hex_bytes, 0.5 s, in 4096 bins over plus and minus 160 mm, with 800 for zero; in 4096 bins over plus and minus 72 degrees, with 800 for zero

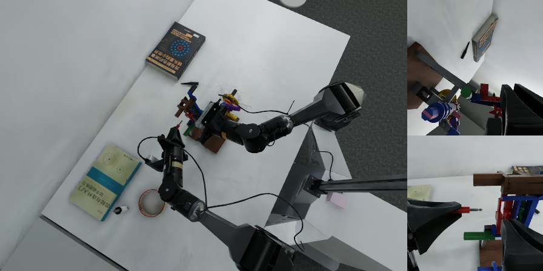R -24 662 239, -70 54 48, 56 0 83, 4. L -101 681 193, -6 39 92, -47 -83 32, 9. Camera 876, 0 97 26, 100 0 0

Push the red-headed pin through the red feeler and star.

7EB8118688068027FDFFF804809804800800800FFF
